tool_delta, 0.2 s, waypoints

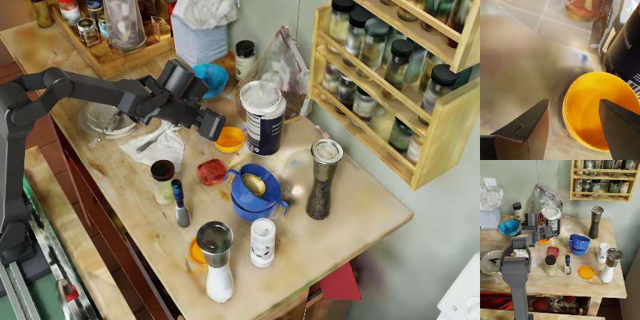R -71 930 968, 59 68 44, 71 -18 -68, 32. Camera 1001, 0 74 67, 100 0 0

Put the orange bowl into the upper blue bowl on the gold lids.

R500500500500500500501
